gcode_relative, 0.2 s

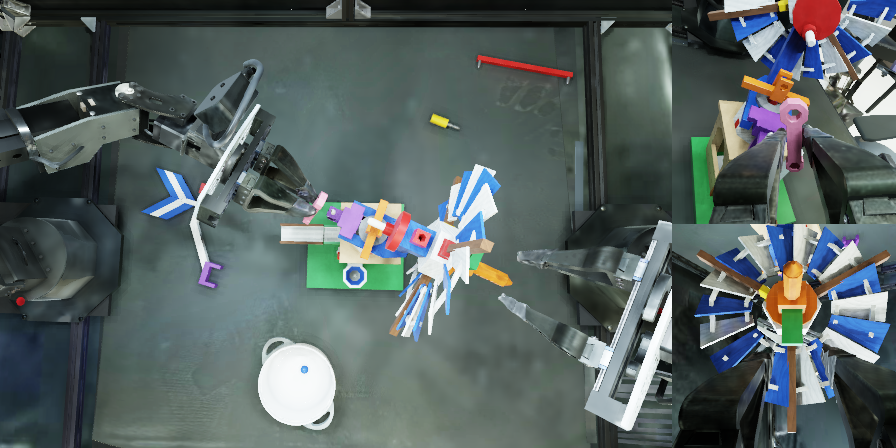R -12 -160 325, 31 68 -67, -91 42 1, 32. L 69 38 217, -43 -88 -22, -84 29 46, 10. Camera 2 -4 694, 9 2 -100, 1 -100 -2

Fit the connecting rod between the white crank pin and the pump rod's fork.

T1 G91 G1 X0.0 Y0.0 Z0.0 A0.0 B0.0 C0.0 S32.5
T2 G91 G1 X-9.6 Y-19.5 Z14.1 A-5.1 B3.9 C1.5 S0.0
